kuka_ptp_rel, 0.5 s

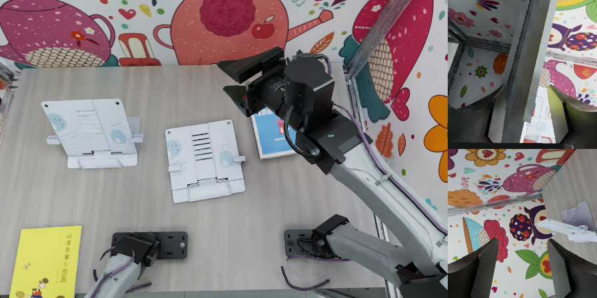R joints 31 67 57 -7 -4 89, 317 17 320, 78 55 -28, -24 -16 -96, 60. L joints 162 133 55 -50 72 36, -140 439 -4, 47 85 -24, 6 24 97, 50. Camera -23 28 810, 35 0 -94, -2 -100 -1

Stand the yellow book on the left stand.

R: GRIP(59.7)
L: PTP_REL {A1 -0.02, A2 0.11, A3 0.13, A4 -0.04, A5 0.10, A6 0.23}
L: GRIP(49.7)
